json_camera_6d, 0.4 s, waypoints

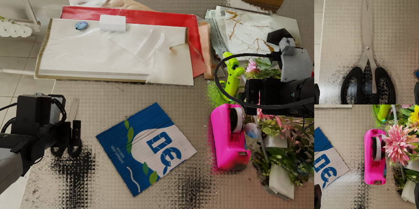R 234 -7 503, -9 6 99, 99 5 9, 98. L -278 69 669, -8 -6 99, 100 3 8, 98. Camera 714, 9 -53 -84
{"right": {"position": [0.234, -0.007, 0.503], "rotation": [0.042, -0.997, 0.062, 0.995, 0.047, 0.091], "gripper": 0.098}, "left": {"position": [-0.278, 0.069, 0.669], "rotation": [0.037, -0.998, -0.054, 0.996, 0.032, 0.084], "gripper": 0.098}}

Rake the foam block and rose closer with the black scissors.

{"right": {"position": [0.234, -0.007, 0.503], "rotation": [0.042, -0.997, 0.062, 0.995, 0.047, 0.092], "gripper": 0.098}, "left": {"position": [-0.277, 0.101, 0.682], "rotation": [0.042, -0.998, -0.049, 0.996, 0.038, 0.085], "gripper": 0.098}}
